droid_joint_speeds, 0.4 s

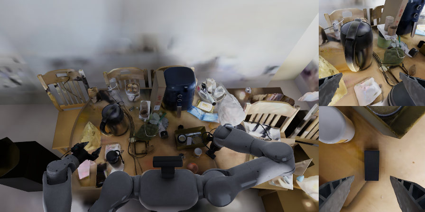R joints 35 -20 -71 -114 74 50 9, 294 -315 79, 1 1 -100, 72 -69 0, 51. L joints -2 55 6 -127 -63 25 -46, 249 403 305, 75 -32 -57, -37 -93 3, 83. Camera -148 17 1300, 55 2 -83, -1 -100 -2

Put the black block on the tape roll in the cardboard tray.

[-0.09, -0.24, -0.14, 0.08, 0.22, -0.28, -0.14, 0.37, 0.00, 0.00, 0.00, 0.00, 0.00, 0.00, 0.00, 0.00]
